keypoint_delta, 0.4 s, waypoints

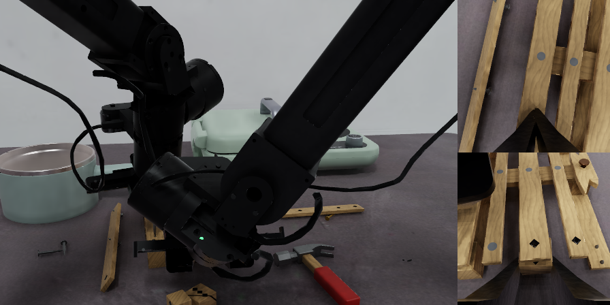R -31 293 509, -15 56 81, 99 2 17, 26. L -100 264 551, -13 91 38, 92 -3 39, 0. Camera 315, 0 30 95, 100 0 0

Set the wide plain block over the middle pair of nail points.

R498495501511503499489501497 L501507496501506486501505486
